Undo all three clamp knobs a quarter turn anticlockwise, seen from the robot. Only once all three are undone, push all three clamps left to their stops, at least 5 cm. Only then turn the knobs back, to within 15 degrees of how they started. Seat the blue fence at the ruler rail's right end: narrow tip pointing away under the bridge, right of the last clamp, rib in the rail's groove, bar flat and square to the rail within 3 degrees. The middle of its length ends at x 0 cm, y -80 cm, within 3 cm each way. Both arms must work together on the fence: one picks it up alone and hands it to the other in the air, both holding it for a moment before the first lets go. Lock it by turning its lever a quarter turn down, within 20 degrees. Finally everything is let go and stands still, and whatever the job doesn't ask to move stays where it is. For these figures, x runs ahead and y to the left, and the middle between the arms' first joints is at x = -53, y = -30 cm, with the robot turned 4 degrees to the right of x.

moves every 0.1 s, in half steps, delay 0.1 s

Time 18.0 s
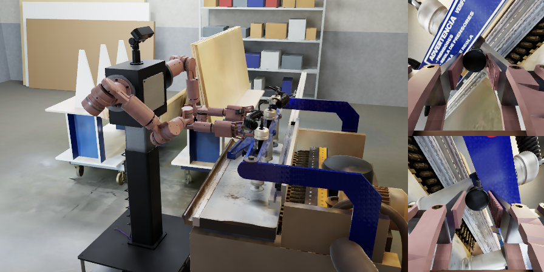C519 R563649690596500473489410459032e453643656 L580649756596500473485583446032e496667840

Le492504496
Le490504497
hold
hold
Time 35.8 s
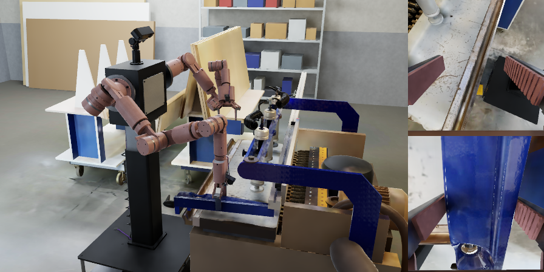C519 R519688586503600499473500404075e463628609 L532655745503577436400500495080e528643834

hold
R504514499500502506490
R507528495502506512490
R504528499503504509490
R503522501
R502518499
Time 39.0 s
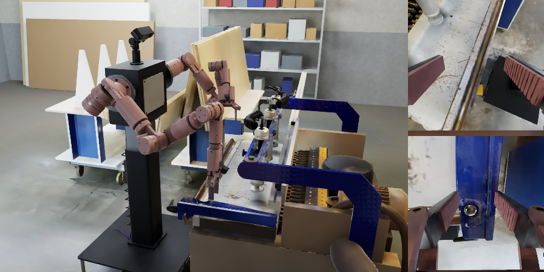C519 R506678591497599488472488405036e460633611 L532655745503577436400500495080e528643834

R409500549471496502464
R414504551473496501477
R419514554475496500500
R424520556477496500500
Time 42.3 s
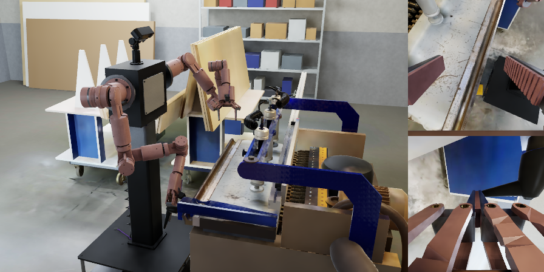C519 R465713609488555417485417447000e417666655 L532655745503577436400500495080e528643834

R508462571
R506480542
R504496511e507498495
Re505502490
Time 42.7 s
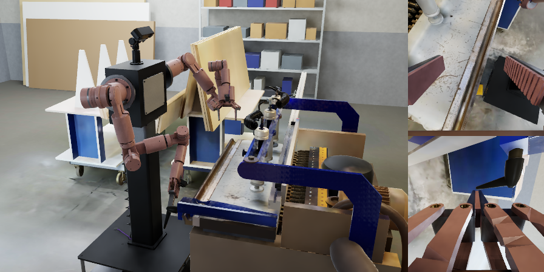C519 R466708618488555418486417446000e419664660 L532655745503577436400500495080e528643834

hold
hold
hold
R501484515500500500540
R504470528500500500540
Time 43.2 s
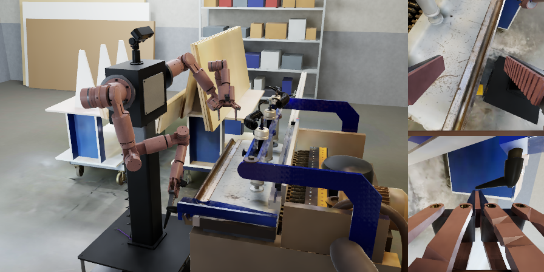C519 R466707619488555417485417447004e420664660 L532655745503577436400500495080e528643834

R507464533500498500540
R505462534500498500540
R505464534502500499540
R505464532502500499528
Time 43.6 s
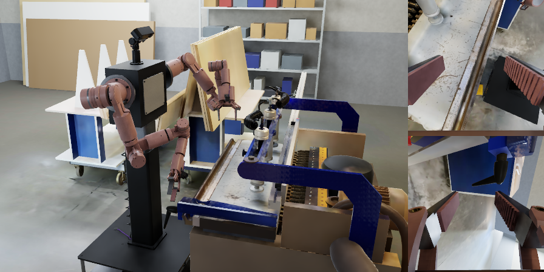C519 R467700625488555417486417447061e422662664 L532655745503577436400500495080e528643834

R504480518500500500512
R501496504
hold
hold
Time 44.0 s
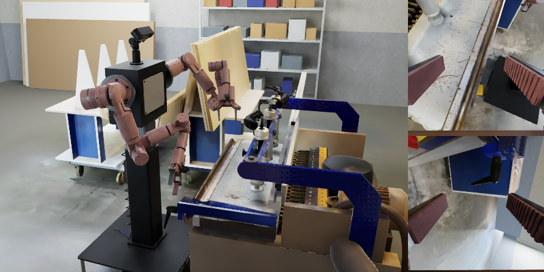C519 R468696629488556418486417446080e424660666 L532655745503577436400500495080e528643834

hold
hold
hold
hold
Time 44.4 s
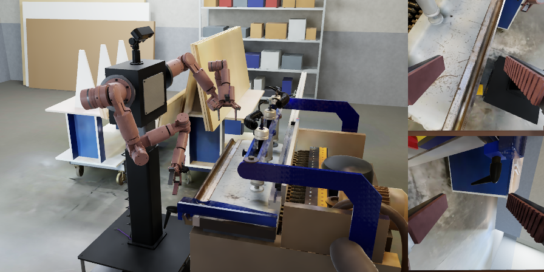C519 R468696629488556418486417446080e424660666 L532655745503577436400500495080e528643834

hold
hold
hold
hold
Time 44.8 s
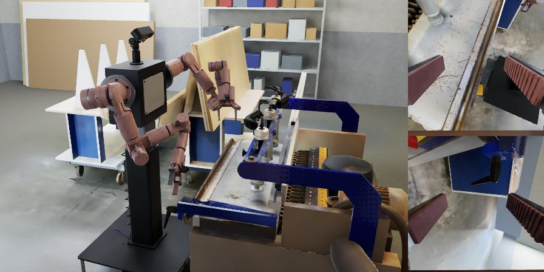C519 R468696629488555418486417446080e424660666 L532655745503577436400500495080e528643834

hold
hold
hold
hold
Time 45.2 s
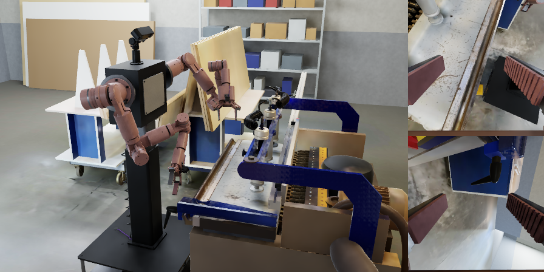C519 R468696629488555418486417446080e424660666 L532655745503577436400500495080e528643834

done
